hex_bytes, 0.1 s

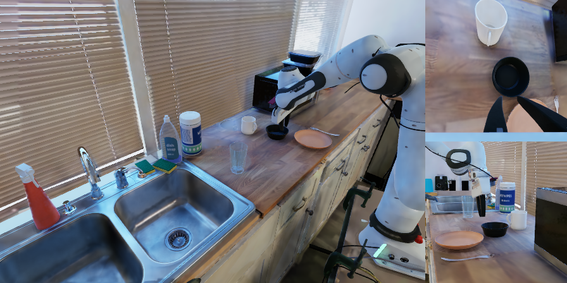R 378 586 1103, 13 97 19, 69 -22 69, 36. Camera 878, -1 52 85, 100 1 0

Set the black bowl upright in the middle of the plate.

86E76B7F37CF7E27FBA84
